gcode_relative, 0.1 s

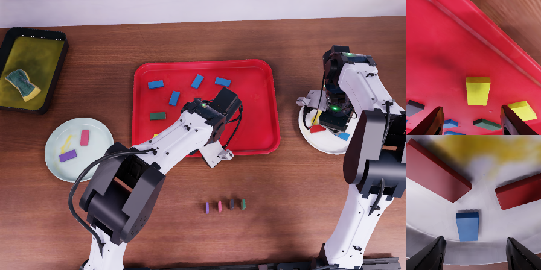R 381 -356 43, -15 -34 -93, 84 -54 6, 46. L 366 47 40, 33 23 -92, -66 75 -5, 46. Camera 27 28 902, 36 -1 -93, -4 -100 0

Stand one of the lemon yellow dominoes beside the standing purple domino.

T1 G91 G1 X0.0 Y0.0 Z0.0 A0.0 B0.0 C0.0 S45.9
T2 G91 G1 X-0.6 Y0.2 Z-0.3
